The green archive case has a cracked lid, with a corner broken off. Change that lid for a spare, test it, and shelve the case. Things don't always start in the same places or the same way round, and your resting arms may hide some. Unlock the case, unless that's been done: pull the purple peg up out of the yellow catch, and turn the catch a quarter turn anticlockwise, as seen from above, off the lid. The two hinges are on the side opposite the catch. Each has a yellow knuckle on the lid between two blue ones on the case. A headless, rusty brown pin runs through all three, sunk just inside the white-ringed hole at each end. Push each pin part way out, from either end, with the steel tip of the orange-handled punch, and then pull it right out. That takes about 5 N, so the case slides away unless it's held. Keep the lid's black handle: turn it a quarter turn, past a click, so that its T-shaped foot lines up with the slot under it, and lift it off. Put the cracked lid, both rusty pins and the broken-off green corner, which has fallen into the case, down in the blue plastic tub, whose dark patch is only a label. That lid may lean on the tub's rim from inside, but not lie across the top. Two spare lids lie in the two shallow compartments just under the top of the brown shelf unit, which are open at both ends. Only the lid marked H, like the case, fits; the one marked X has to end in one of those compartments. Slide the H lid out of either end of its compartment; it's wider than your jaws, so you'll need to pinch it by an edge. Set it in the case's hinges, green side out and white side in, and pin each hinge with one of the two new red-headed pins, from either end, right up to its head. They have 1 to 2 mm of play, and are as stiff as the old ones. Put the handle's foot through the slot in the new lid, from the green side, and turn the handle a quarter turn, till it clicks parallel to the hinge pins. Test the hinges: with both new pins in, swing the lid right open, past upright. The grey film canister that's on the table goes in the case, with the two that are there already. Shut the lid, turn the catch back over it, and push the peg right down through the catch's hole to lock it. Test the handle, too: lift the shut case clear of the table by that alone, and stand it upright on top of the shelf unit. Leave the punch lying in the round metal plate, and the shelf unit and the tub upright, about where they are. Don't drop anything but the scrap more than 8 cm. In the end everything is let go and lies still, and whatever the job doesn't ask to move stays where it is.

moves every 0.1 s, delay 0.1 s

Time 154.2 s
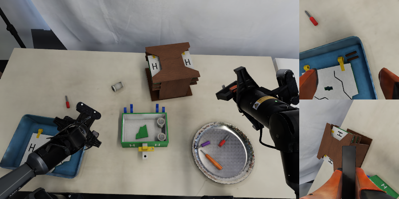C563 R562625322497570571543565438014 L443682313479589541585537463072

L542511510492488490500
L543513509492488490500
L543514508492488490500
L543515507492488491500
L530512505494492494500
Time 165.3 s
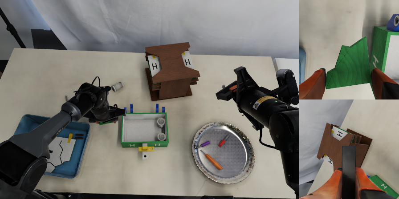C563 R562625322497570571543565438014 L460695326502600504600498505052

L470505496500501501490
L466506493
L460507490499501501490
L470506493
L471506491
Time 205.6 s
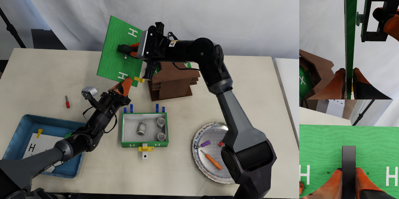C563 R489625356421546540521460589014 L486647344552487585555429456006

R500505501
R500504501
R500502500
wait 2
R501502500
R501503500
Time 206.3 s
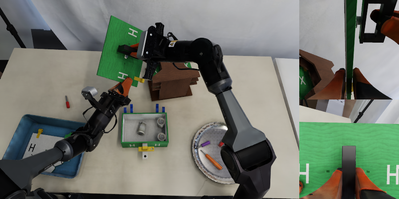C563 R489626357421547540521460589014 L486647344552487585555429456006

hold
hold
R500497500
R500497500
R500497500
R500497500
R500497500
R500497500
R500498500
R500498500
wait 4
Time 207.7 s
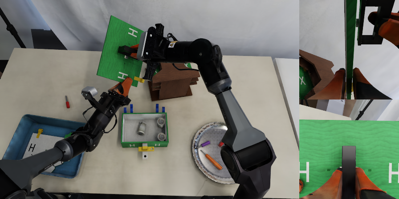C563 R489627357421547539521461590014 L486647344552487585555429456006

hold
R500498500
R499496499501499500490
R499497499
hold
R499504499
R499504499
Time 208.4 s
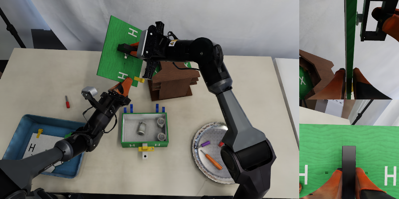C563 R489625357421546540521459589014 L486647344552487585555429456006

R499504499
R499503499
R500502500
hold
hold
hold
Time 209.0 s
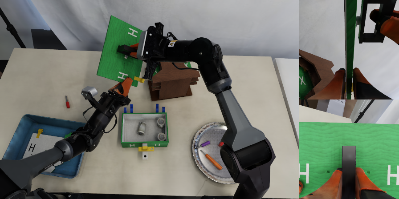C563 R489626357421547539521460589014 L486647344552487585555429456006

hold
R500500500
R499501501
R498502501
R498503502
R497503502
R497503502
R495504503
R494504504
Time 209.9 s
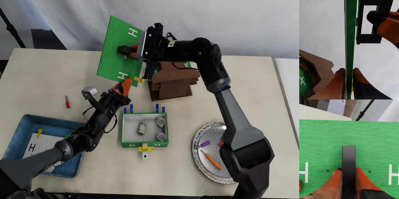C563 R489627357421547539520460590014 L486647344552487585555429456006

R493505504
R494504504
R495502503
R497500502
R497500502
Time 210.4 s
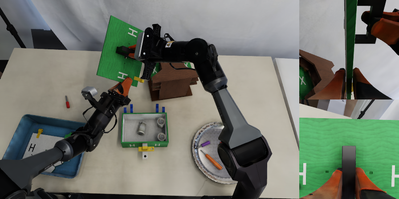C563 R488629358421547539520460590014 L486647344551487585555429456006

R497500501
R497500501
R498500502
hold
hold
hold
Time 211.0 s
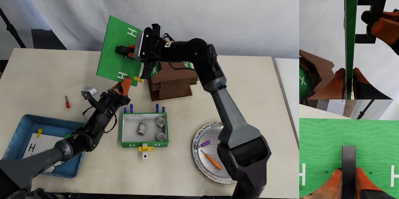C563 R487629359421547539520460589014 L486647344551487585555429456006

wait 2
R499501501499501501490
R498502501498502501490
R499503502494507504490
R500503502489512508490 L502500499
R501502503486516510490 L503499498
R502501502485518511490 L503499498
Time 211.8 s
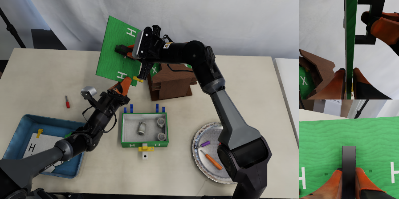C563 R486630359422546542529467590014 L485647345550488585555428457006

R502500501485519511490 L502498498
R502500501485519511490 L503498498
R503500501485519511490 L503498498
R503500501485519512490 L502498498
R503500501485519512490 L502498498
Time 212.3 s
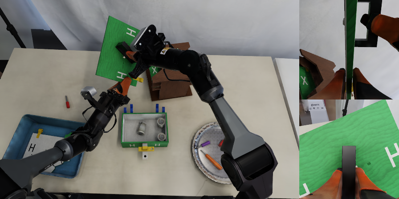C563 R487630360427543553555491583014 L485647345550488586555428457006

R503500501485519512490 L502498498
R503499501485519512490 L502498499
R503499501485519511490 L502498499
R503499500485519511490 L502498499
R503499500485519512490 L501499499
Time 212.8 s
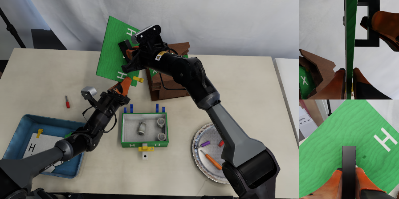C563 R487630360435544562574517565014 L485647345550488586555428457006

R503499500485519512490
R503499500486518512490
R502499500486518511490
R502499500485518511490
R502499500485519511490
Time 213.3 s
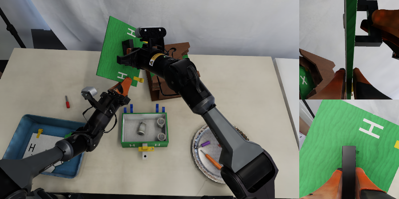C563 R488630360445547569583541538014 L486647345551487585555429457006

R502500500485519511490
R502501500486517510490
R502501500488515509490
R502500500492510506490
R501500500496505502490
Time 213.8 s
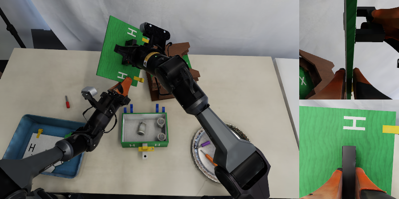C563 R489630360454553571581558509014 L486647345551487585555429456006

hold
hold
hold
hold
L500500500500499500525
